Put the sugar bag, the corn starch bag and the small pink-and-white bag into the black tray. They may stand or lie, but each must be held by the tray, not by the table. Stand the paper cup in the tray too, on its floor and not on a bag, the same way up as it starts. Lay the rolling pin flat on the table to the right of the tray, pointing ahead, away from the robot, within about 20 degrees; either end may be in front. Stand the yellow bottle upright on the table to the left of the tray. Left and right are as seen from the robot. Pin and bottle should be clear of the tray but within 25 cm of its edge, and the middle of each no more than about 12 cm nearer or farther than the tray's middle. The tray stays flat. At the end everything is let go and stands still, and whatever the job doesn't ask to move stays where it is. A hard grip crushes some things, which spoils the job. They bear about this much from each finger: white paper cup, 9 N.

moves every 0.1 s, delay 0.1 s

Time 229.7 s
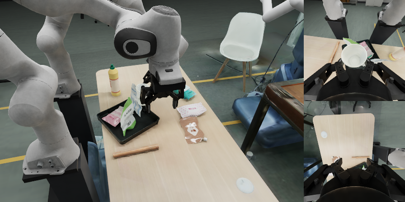C539 R506623392500600500403500477085e391523387 L487675479441576473458500591066e433550516

L503548500
L503541500
L503528501
L502521501
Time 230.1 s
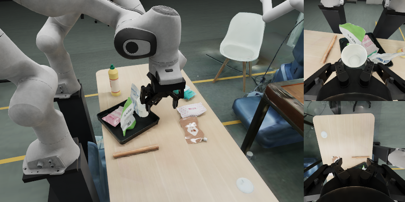C539 R506623392500600500403500477085e391523387 L487693479441576473458500591066e440559516

L502509501
L502502500
L502499500
hold
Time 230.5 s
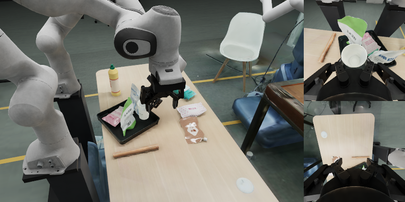C539 R506623392500600500403500477085e391523387 L487695479441576473458500591066e442562516

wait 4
L500509500
L500517500
L501526500
L501528500
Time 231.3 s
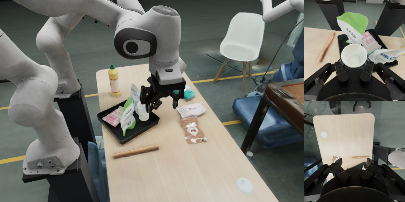C539 R506623392500600500403500477085e391523387 L487701479441576473458500591066e443565516

L502522500
L501516500
L502512500
L501511500
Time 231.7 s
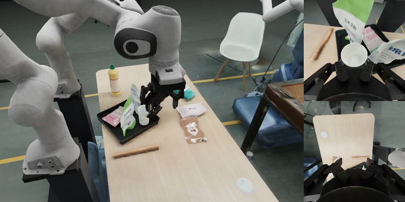C539 R506623392500600500403500477085e391523387 L487708479441576473458500591066e446571516

L501508500
L501503500
hold
hold
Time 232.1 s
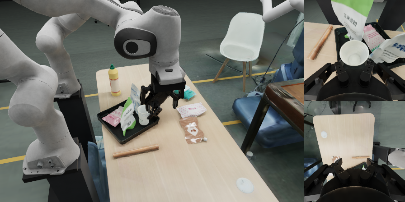C539 R506623392500600500403500477085e391523387 L488710479441576473458500591066e447573516

hold
hold
hold
L499499500500500500519
L499500500500499500519
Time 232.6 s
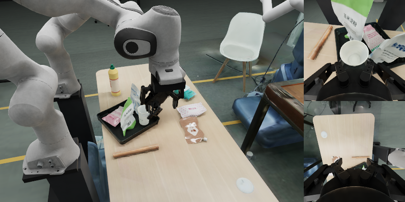C539 R506623392500600500403500477085e391523387 L488710479441576473458500591069e447572516

L500500499500499500516
L501500499500500499507
hold
hold
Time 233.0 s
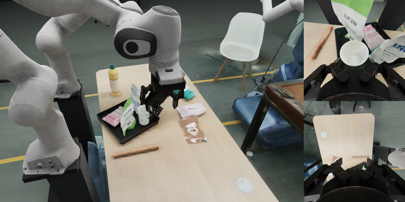C539 R506623392500600500403500477085e391523387 L488710479442576473458500591085e447572516

hold
hold
L506492503
L513483506
L522465510
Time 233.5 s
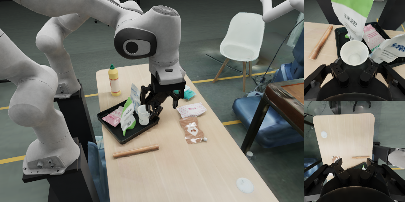C539 R506623392500600500403500477085e391523387 L490707480442577473458501591085e446570516

L527454513
L524446511
L519445508
L509452503
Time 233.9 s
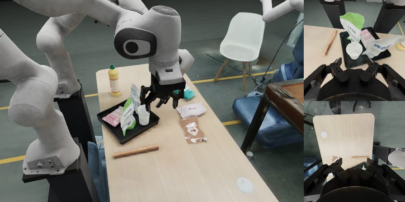C539 R506623392500600500403500477085e391523387 L500686485442577473458500591085e443564518

L504459501
L500472500
L499480499
L499491499
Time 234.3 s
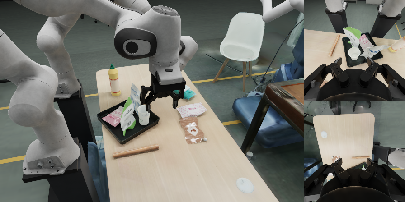C539 R506623392500600500403500477085e391523387 L501673486442577473458500591085e439559518

L499498499
hold
hold
hold
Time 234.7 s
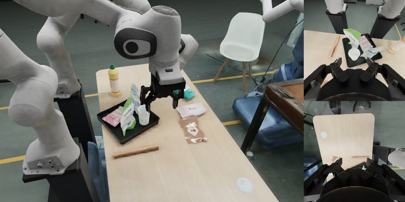C539 R506623392500600500403500477085e391523387 L501673486442577473458500591085e439558518

hold
hold
hold
hold
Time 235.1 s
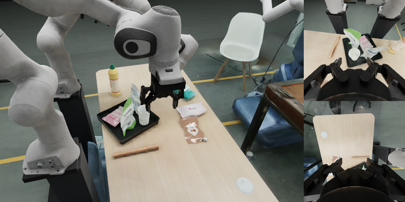C539 R506623392500600500403500477085e391523387 L501673485442577473458500591085e439558518

hold
hold
hold
hold
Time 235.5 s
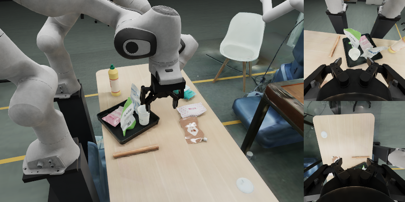C539 R506623392500600500403500477085e391523387 L501673485442577473458500591085e439558518

hold
hold
hold
hold
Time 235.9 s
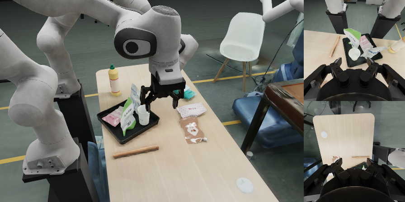C539 R506623392500600500403500477085e391523387 L501673485442577473458500591085e439558518

done
